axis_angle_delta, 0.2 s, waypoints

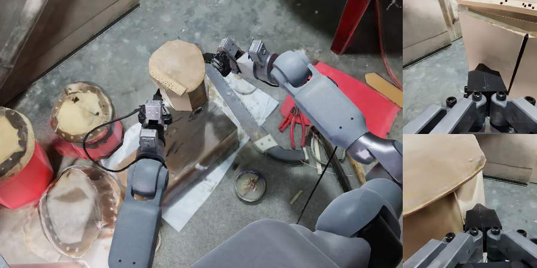R 611 -322 314, 77 44 -45, 50 -87 1, 0. L 588 -165 310, 76 -56 -32, -59 -80 0, 0. Camera 88 35 1452, 27 -19 -95, -57 -82 0

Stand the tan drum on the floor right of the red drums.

right position: 2.6 1.3 -0.8; rotation: 0.36 0.07 0.93 4.3
left position: 1.8 -2.6 0.1; rotation: -0.53 -0.05 -0.85 1.5
